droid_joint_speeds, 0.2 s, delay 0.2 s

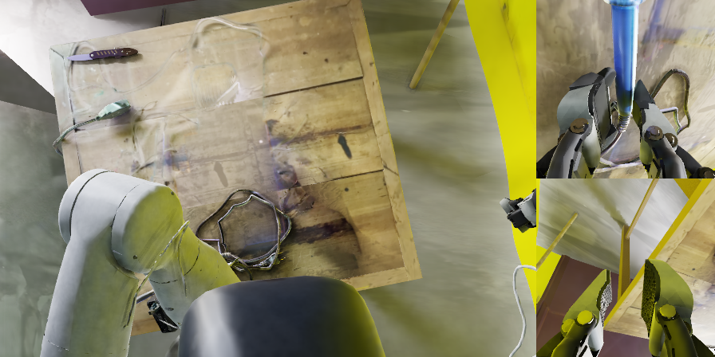R joints 77 -80 -121 -120 -148 31 -16, 280 -420 229, 0 0 -100, -52 85 0, 24. L joints -22 -105 61 -122 135 -50 4, 229 111 23, 32 14 -94, 86 37 35, 13. Camera 190 -3 1235, 16 -1 -99, -6 -100 0

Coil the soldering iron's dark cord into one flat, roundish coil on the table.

[0.00, 0.00, 0.00, 0.00, 0.00, 0.00, 0.00, 0.79, 0.00, 0.00, 0.00, 0.00, 0.00, 0.00, 0.00, 1.00]
